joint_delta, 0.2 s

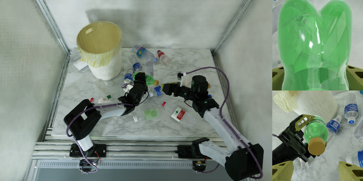R joints 19 63 44 -7 -35 26, 300 -116 236, 54 76 -36, 48 -63 -61, 56. L joints -48 99 52 33 -30 -113, 381 -7 183, 93 -31 -21, 28 21 94, 55. Camera -119 47 953, 48 -1 -88, 1 -100 1

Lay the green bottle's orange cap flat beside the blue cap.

R524534503535519515501 L500500500500500500460
